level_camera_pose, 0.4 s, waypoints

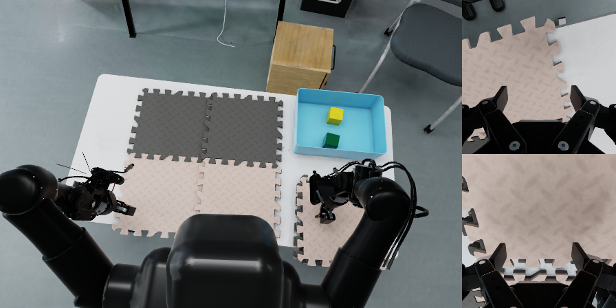R 312 1145 261, -15 99 1, -6 0 -100, 84. L -342 1096 245, 6 99 16, -94 0 35, 84. Camera 1219, 2 93 36, 100 -2 0
R578786315485599501494500400084 L414774311506599516406500535084

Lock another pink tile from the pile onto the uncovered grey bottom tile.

R617787307496600501494501400085 L414774311506599516406500535085
